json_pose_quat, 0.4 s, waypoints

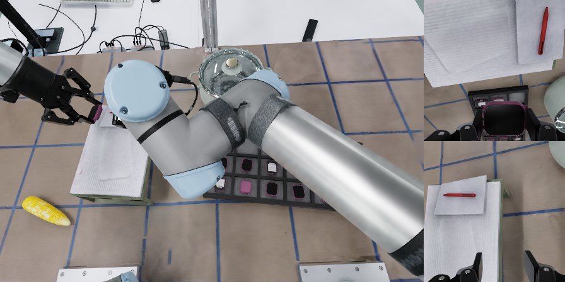R 452 154 302, 32 26 -91, -3 -96 -28, 49. L 497 297 316, -6 -49 -87, 97 -22 6, 51. Camera 178 -25 813, 41 4 -91, -2 -100 -5
{"right": {"position": [0.452, 0.154, 0.302], "rotation": [0.139, -0.977, 0.037, -0.159], "gripper": 0.049}, "left": {"position": [0.497, 0.297, 0.316], "rotation": [0.181, 0.759, 0.598, -0.183], "gripper": 0.051}}

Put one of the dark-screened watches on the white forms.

{"right": {"position": [0.450, 0.145, 0.297], "rotation": [0.071, -0.986, 0.042, -0.142]}, "left": {"position": [0.498, 0.301, 0.316], "rotation": [0.114, 0.757, 0.633, -0.115], "gripper": 0.019}}
